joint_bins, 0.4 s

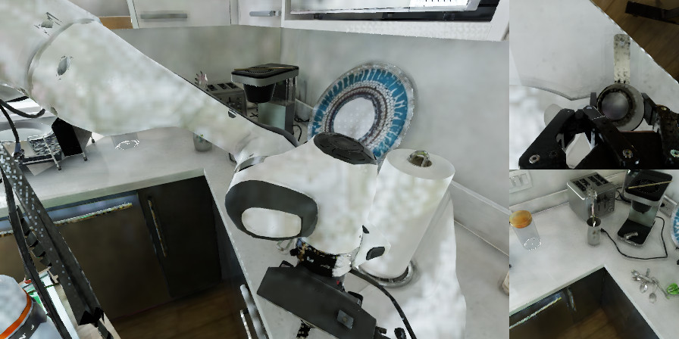R joints -24 18 -27 -111 11 127 -68, 398 -465 60, 0 0 -100, -19 98 0, 55. Camera 147 -557 527, 63 57 -53, 66 -75 -1

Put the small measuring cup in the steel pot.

136 122 125 140 124 113 162 44
